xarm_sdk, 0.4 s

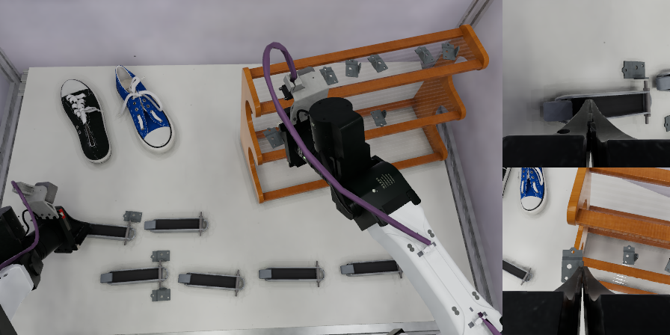R 386 -99 321, 80 37 -48, 41 -91 -2, 2. L 313 326 34, 72 -39 -57, -14 -89 43, 0. Camera 7 2 1003, 41 -5 -91, -4 -100 4
right.set_servo_cartesian([385.5, -99.5, 320.6, -178.1, -61.2, 22.8])
right.set_gripper_position(20)
left.set_servo_cartesian([313.1, 326.5, 33.7, 143.1, -44.2, 18.7])
left.set_gripper_position(0)

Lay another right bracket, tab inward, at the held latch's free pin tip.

right.set_servo_cartesian([366.8, -42.9, 295.3, -178.4, -62.8, 33.9])
right.set_gripper_position(0)
left.set_servo_cartesian([306.6, 325.3, 25.0, 144.3, -41.8, 18.3])
